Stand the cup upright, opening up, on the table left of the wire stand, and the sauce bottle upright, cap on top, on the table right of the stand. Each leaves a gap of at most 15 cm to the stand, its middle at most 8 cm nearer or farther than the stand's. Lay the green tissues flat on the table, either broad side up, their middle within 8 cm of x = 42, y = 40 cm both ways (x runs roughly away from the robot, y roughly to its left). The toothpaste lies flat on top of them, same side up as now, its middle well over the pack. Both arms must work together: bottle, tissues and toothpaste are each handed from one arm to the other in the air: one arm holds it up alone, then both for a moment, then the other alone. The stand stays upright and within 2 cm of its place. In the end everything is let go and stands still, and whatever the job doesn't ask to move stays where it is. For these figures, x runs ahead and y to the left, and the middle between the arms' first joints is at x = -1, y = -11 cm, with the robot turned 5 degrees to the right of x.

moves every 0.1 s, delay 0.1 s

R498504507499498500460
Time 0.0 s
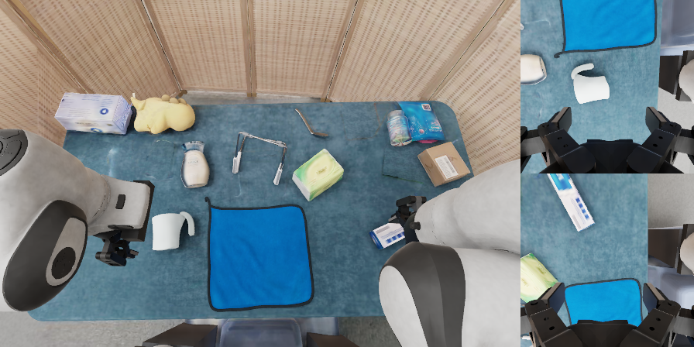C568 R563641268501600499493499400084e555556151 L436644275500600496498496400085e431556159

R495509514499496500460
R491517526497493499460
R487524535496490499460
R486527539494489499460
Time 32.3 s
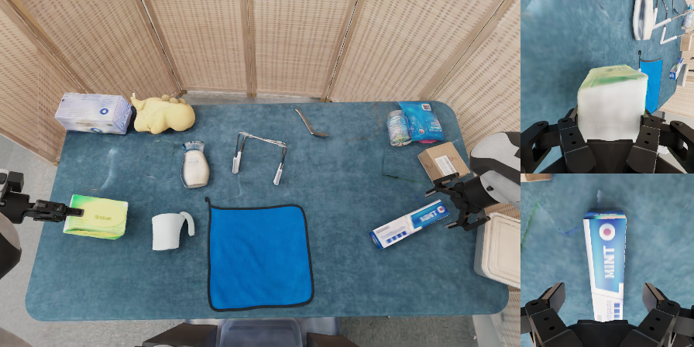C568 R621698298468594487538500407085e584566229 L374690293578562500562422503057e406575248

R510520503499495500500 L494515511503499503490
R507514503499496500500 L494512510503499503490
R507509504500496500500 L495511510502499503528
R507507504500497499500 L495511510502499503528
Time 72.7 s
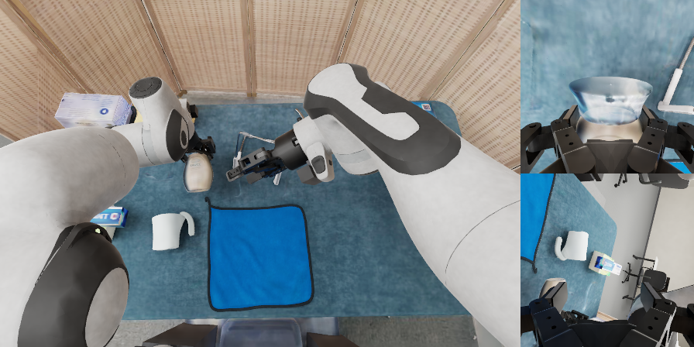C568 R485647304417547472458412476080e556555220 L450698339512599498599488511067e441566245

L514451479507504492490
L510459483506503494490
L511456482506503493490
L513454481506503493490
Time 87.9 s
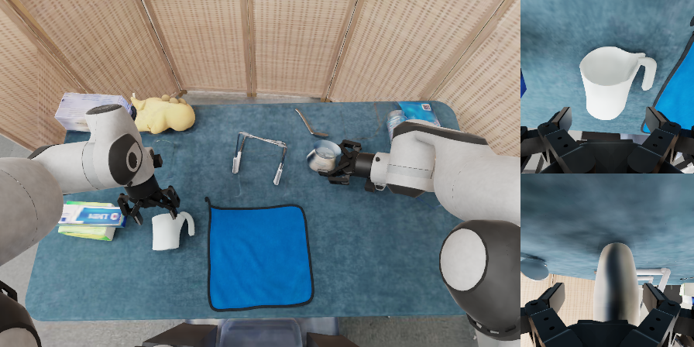C568 R548706344419546537459502409085e579583250 L427692290508587451599500516085e431557231

R525470478
R523467476497498501500
R517471478497498501500
R512468480497499502500
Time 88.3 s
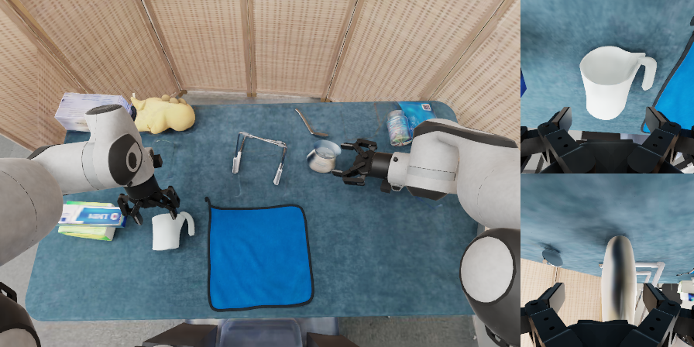C568 R557699341419546538459503409085e581579246 L427692289508587451599500516085e431557231

R507469482497499502500
R504470483497498502500
R503473484497498502500
R503476485497498502500
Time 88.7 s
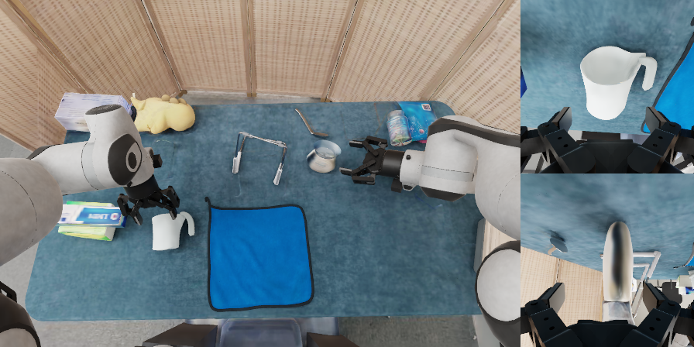C568 R559692339419545538459503409085e580574242 L427692289508587451599500516085e431557231

R501483486497498502500
R501485486497498501500
R500487487497499501500
R500486487497499502500
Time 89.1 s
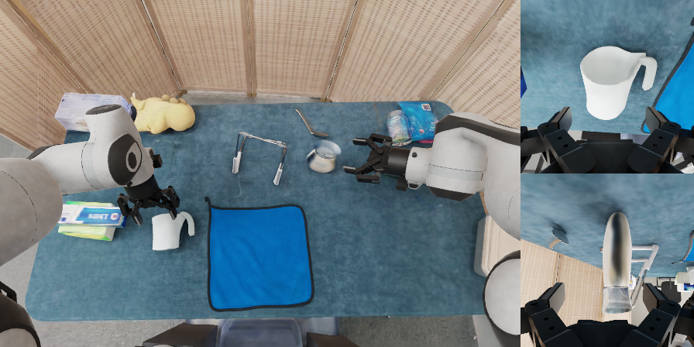C568 R560688339419546538459503409085e580572239 L427692289508587451599500516085e431557231

R500485487497499502500
R501485487497498502500
R500486488497498502500
R500489488497498502500
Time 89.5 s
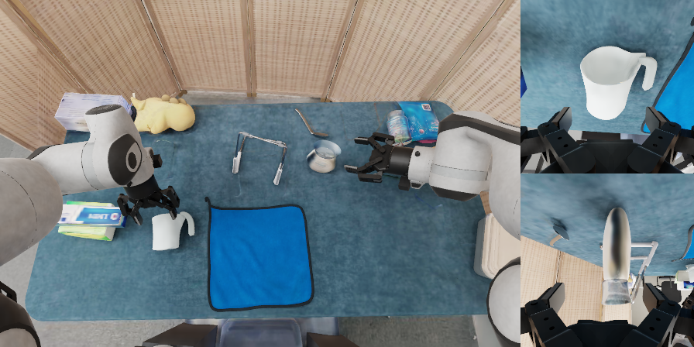C568 R561685338419546538459503409085e580571238 L427692289508587451599500516085e431557231

R499492488497499502500
R499494488497499502500
R498495488497499502500
R499495489497499502500
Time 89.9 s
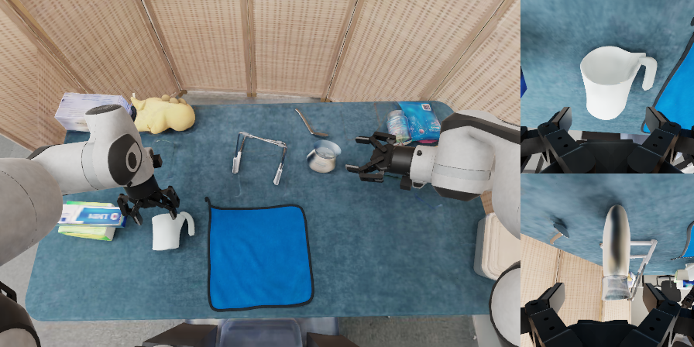C568 R561684338419545537459502409085e579570237 L427692289508587451599500516085e431557231

R499495491
R499496494
R499497497
hold
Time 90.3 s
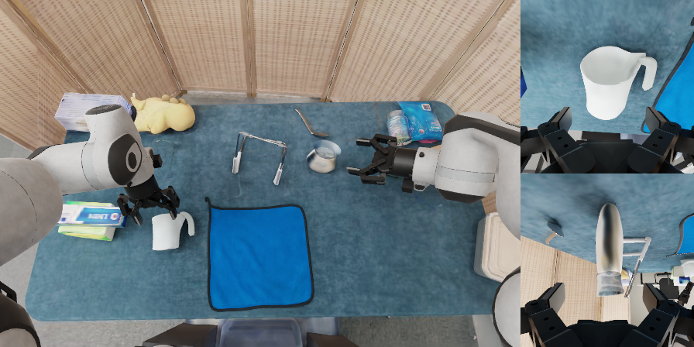C568 R561683335418545536460500409085e579569236 L427692289508587451599500516085e431557231

hold
R499502501
R500502501
R500502501
R500502502
R500502502
R500502502
R500502502
R500502502
R500502502
R500502502
R500502502
R501502502
R501501502
R501501502
R501501502
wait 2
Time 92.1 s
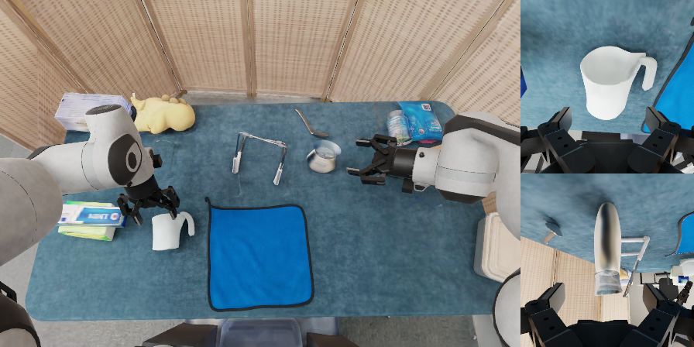C568 R561683335418545536460499408085e579569236 L427692289508587451599500516085e431557231

hold
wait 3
L500504498
L500509495
L500519489
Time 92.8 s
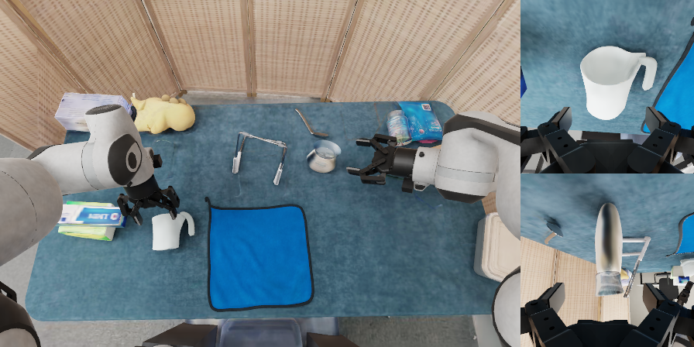C568 R561683335418545536460499408085e579569237 L427692289508587451599500516085e431557232

L500529485500501500500
L501537483
L502541482
L502541483
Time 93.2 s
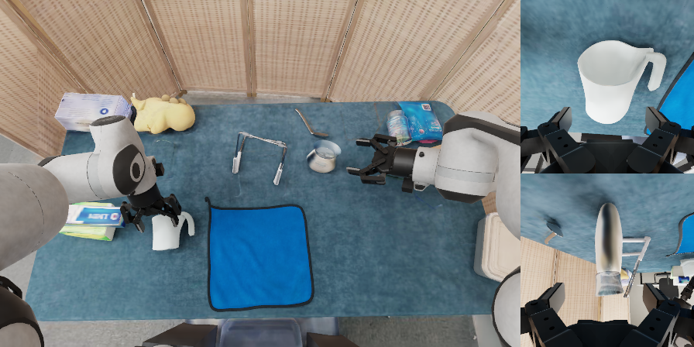C568 R561683335418545536460499408085e579569237 L427700284508586450599500516085e431558233

L503539484
L503532488
L502527491
L502520496
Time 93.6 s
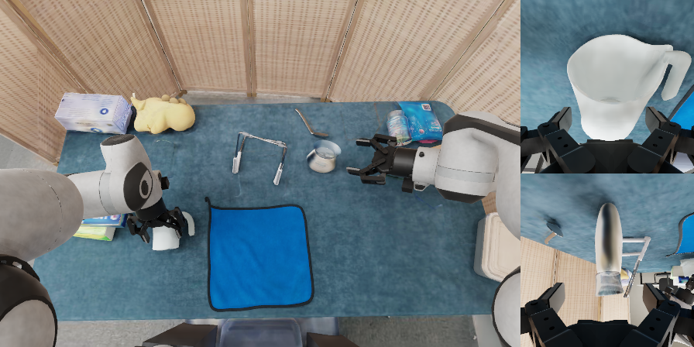C568 R561683335418545536460499408085e579569237 L428708278507586449599501516085e431560237

L502515499
L502511501
L502509502
L502508503
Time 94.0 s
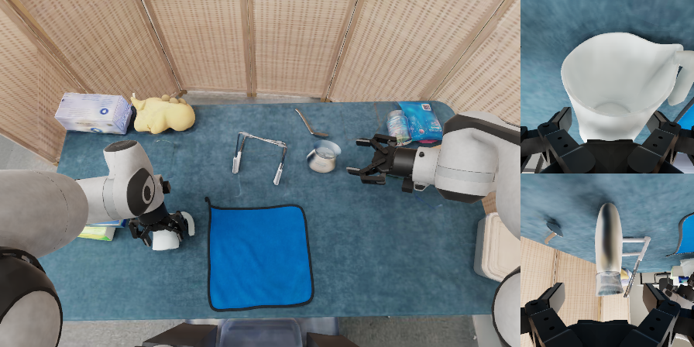C568 R561683335418545536460499408085e579569237 L428710277507586449599501516085e431561238

L502507503
L502507503502501499460
L502506502501501499460
L501505501501501500460
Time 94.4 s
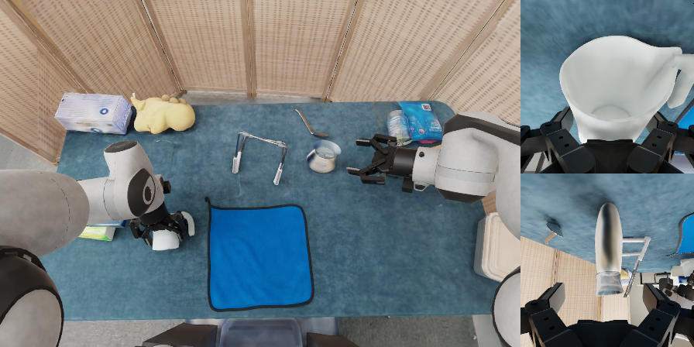C568 R561683335418545536460499408085e579569237 L428711278508586450599500515073e431561238

L500505500500500500460
L500505500500500500460
L500505500500500500460
L500505500500500500460
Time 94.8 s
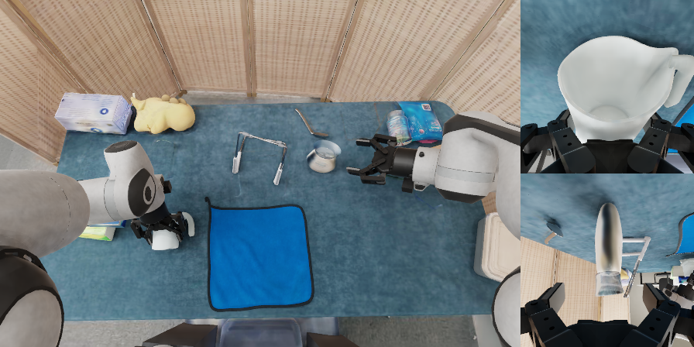C568 R561683335418545536460499408085e579569237 L428711278508586450599500515072e431561238

L500505500
L500505500
L500505500
L500505500
L500499500
L500494501
L502487506504503498490
L503481512506505497490
L507480522512508494490
L510482529516511492490
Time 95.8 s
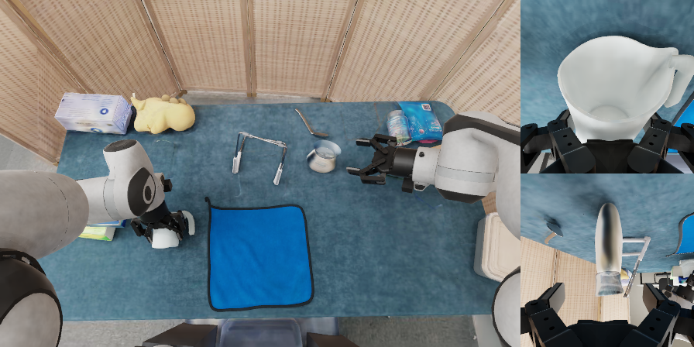C568 R561683335418545536460499408085e579569237 L429710281508588454599497511072e431560237

L511485532518513490490
L511488532519513489490
L510490531519514489490
L509491532519514489490
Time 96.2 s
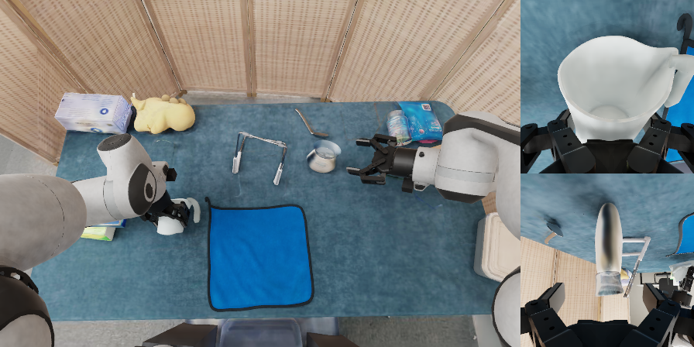C568 R561683335418545536460499408085e579569237 L433708294513595473599485493072e431559234

L508491532519514489490
L509491533520514489490
L509491533520515489490
L509492534520515489490
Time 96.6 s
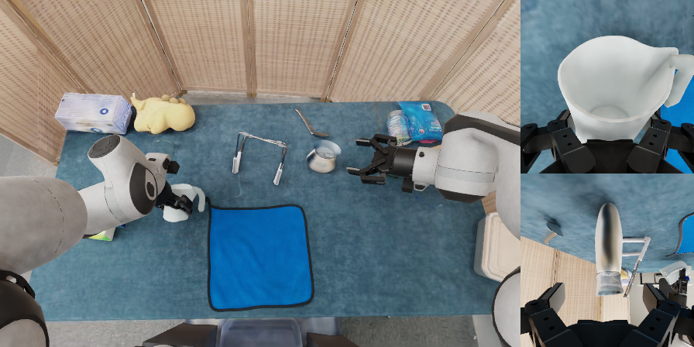C568 R561683335418545536460499408085e579569237 L436707303520597489595478477072e431558234

L509493534519515489490
L509494535519515489490
L510496538519515489490
L511496542519515489490
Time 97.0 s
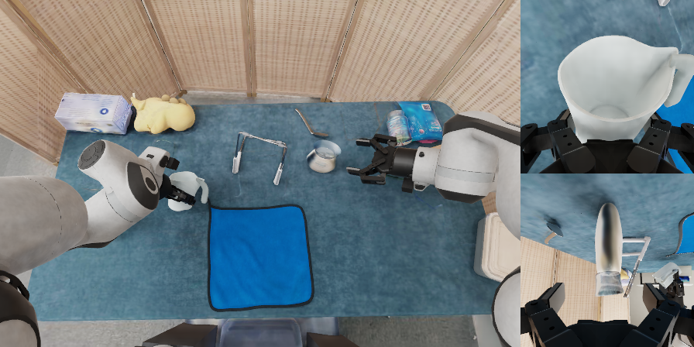C568 R561683335418545536460499408085e579569237 L439706312530595504587474459072e428559235

L511497544520515489490
L512497546520515488490
L512497546520516488490
L512496548520516488490
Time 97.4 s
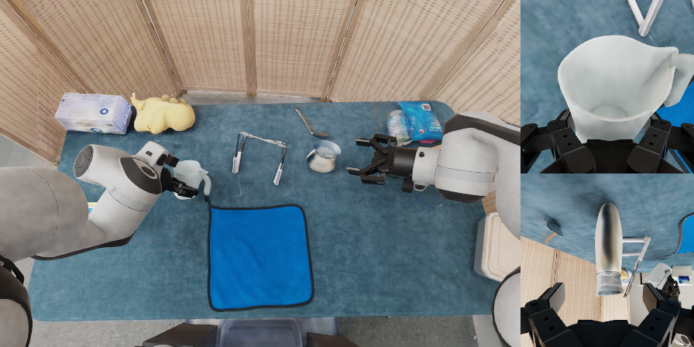C568 R561683335418545536460500408085e579569237 L442706322541590517577476441072e424562239

L513496549521515487490
L514495549521515486490
L516494549521516486490
L516493549521516485490
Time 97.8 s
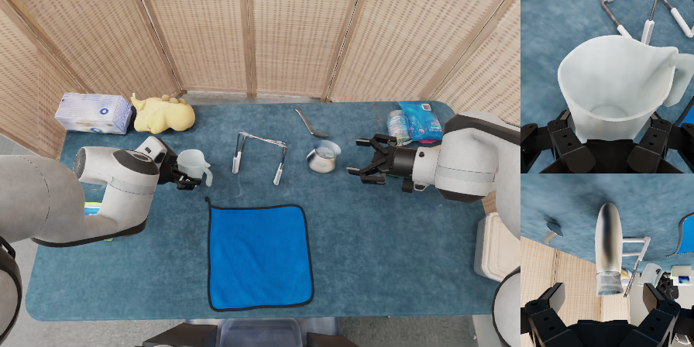C568 R561683335418545536460499408085e579569237 L445706332552581527565483426072e417568244

L516493548520515485490
L515494547520514485490
L512502540516511487490
L510508534513509489490
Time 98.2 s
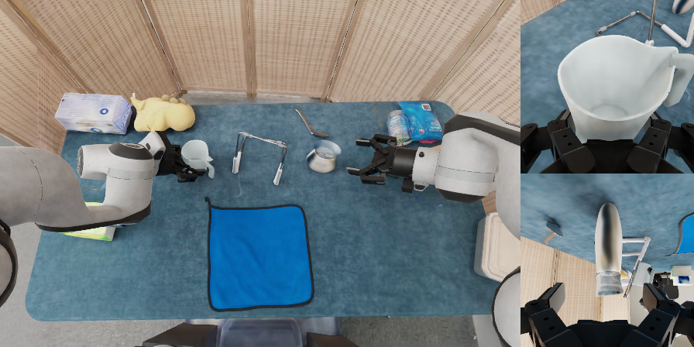C568 R561683335418545536460499408085e579569237 L448707342563571531552491415072e410575250

L507511526509506491490
L506511520507503492490
L505505516505502493490
L500500500500500500490
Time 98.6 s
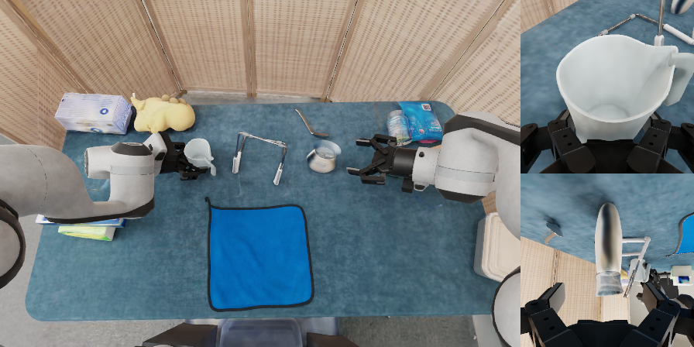C568 R561683335418545536460499408085e579569237 L449712345567567532549493413071e406581254

hold
hold
hold
L500500499500500500514
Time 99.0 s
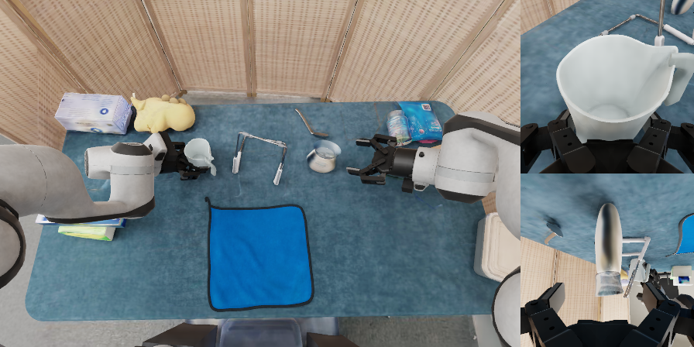C568 R561683335418545536460499408085e579569237 L449712345567567532549493413071e406581254

L500500499500500500514
L500500499500500500514
L500499500500500500508
L500496504
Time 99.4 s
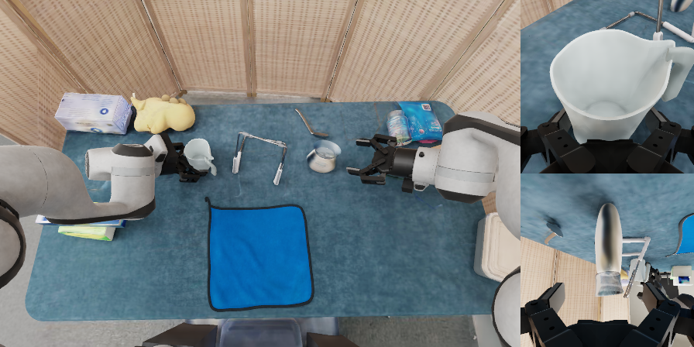C568 R561683335418545536460499408085e579569237 L449713344567567532549492413085e406581254

L500495505
L500495505
L500495505
L500496504
L500496503
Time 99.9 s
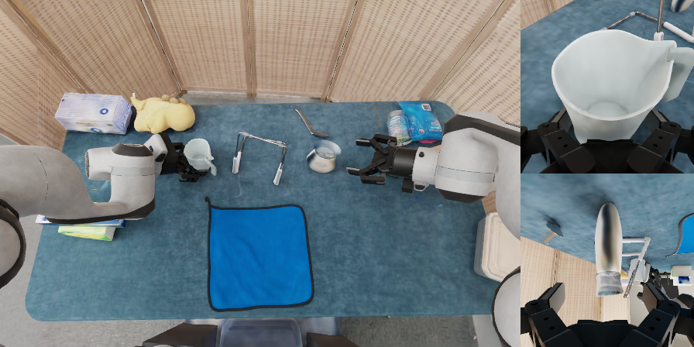C568 R561683335418545536460499408085e579569237 L449713345567567532549493413085e406581254

L501497501
L496491497
L490484494
L479469488
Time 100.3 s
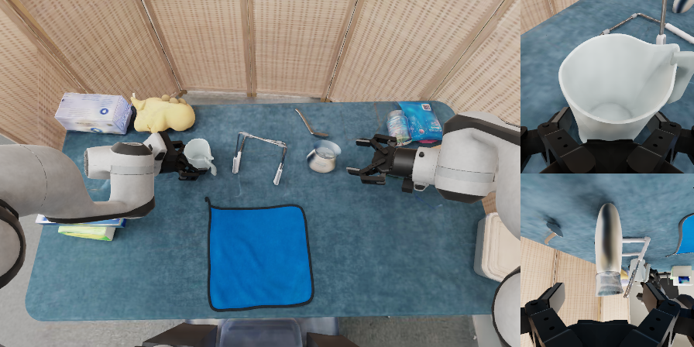C568 R561683335418545536460499408085e579569237 L448711346566567533549494413085e406579252

L469457481
L467443476
L469434474
L478439475497501500500
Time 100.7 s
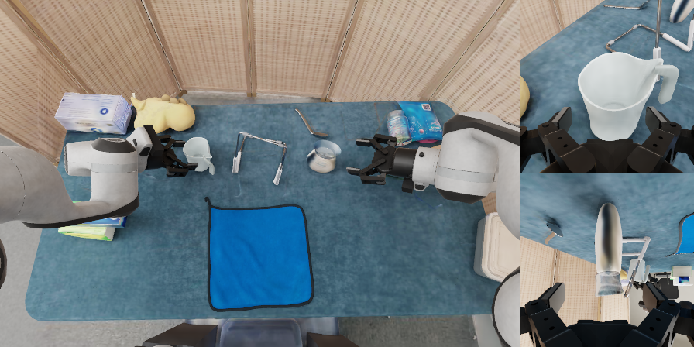C568 R561683335418545536460500408085e579569236 L440698345567566535550495413085e408572245

L487447477497501500500
L495468479496501500500
L499485481496502500500
L499498483496502499500
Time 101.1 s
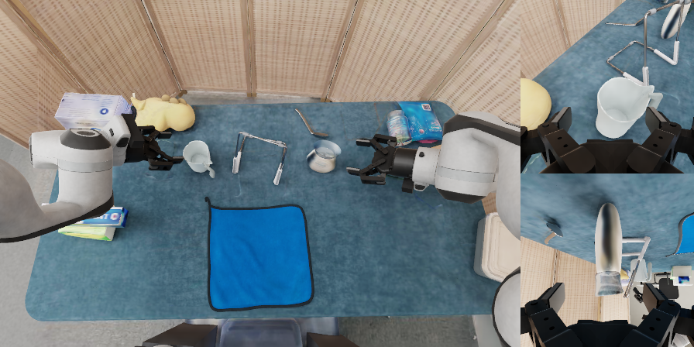C568 R561683335418545536460500408085e579569236 L437684343566566535550496413085e412564237

L499503485496502499500
L498504487497501499500
L498503488497501499500
L498501491
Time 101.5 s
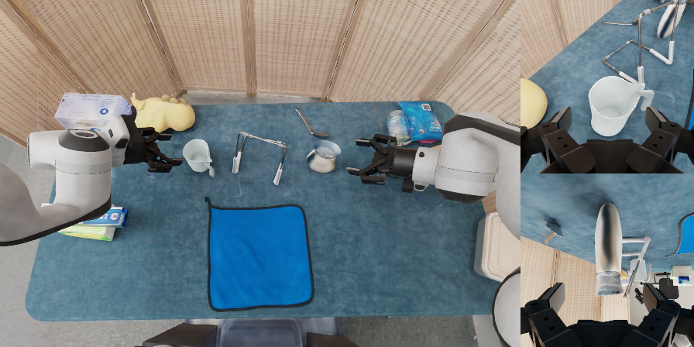C568 R561683335418545536460500408085e579569236 L437685341567567533549494413085e412563236

L498500494
L499498497
L500498499
hold
